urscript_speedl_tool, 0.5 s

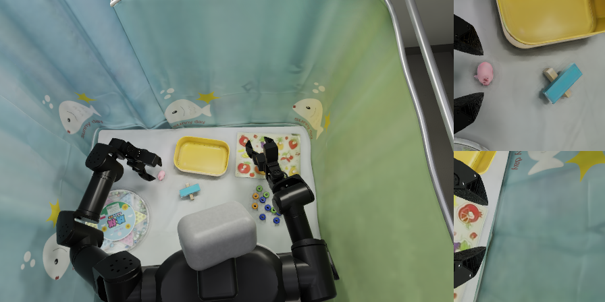R 109 1166 476, -21 48 85, 97 1 24, 62. L -331 1253 362, 33 93 -12, -36 1 -93, 55. Camera 1325, -2 94 34, 100 2 0

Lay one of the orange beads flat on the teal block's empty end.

speedl(in_tool([0.000, 0.000, 0.000, 0.00, 0.00, 0.00]), a=5) # right
rq_move(83) # right
speedl(in_tool([-0.005, 0.000, 0.026, 0.00, 0.00, -0.01]), a=5) # left
rq_move(96) # left
